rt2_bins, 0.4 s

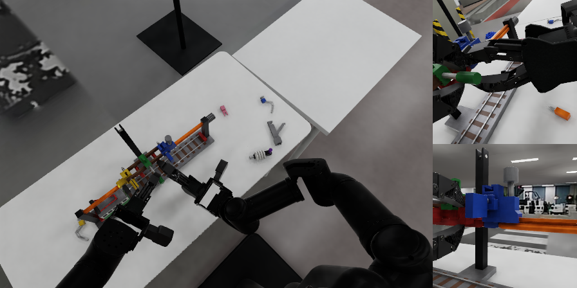R 596 -56 150, 98 22 -3, -3 -1 -100, 27. L 559 -12 181, 43 -67 -61, 4 69 -73, 17. Camera 242 6 1053, 28 -27 -92, -69 -72 0

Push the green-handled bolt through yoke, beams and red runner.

0 128 128 128 128 128 128 255 133 129 131 128 138 124 255
